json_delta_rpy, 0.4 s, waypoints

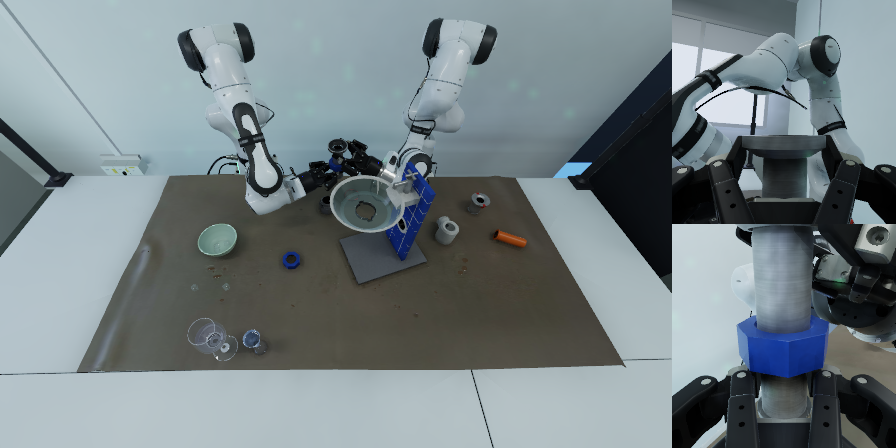R 289 2 194, -50 86 7, 86 51 -3, 37. L 295 -4 288, -24 -87 43, -95 30 7, 68. Camera 1044 -33 878, -59 3 -81, 2 100 2

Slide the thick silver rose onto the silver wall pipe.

{"right": {"position": {"x": 0.6, "y": -0.3, "z": -0.2}, "grip": 0.00}, "left": {"position": {"x": 0.3, "y": -0.5, "z": -20.7}, "rotation": {"roll": -0.6, "pitch": -0.7, "yaw": -0.2}, "grip": 0.32}}
